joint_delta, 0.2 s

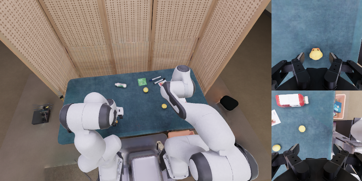R joints 1 -40 0 -153 1 112 45, 331 -239 304, -1 1 -100, -100 -3 1, 85. L joints 31 0 -38 -170 1 171 35, 315 212 33, 0 0 -100, -100 -5 0, 64. Camera -182 43 1198, 57 -2 -82, -7 -100 -2

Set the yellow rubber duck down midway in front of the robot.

L507528522510595510423500
